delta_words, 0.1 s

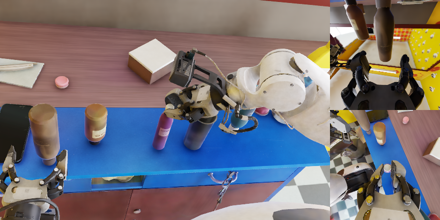R 117 546 465, -73 67 14, 19 0 98, 19. L -134 586 347, -1 -2 100, -100 -1 -1, 87. Camera 1588, 15 75 64, 98 -19 0

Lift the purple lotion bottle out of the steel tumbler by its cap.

R down 4 near 1 tipaway 0 close 16 L right 0 tipaway 0 open 1
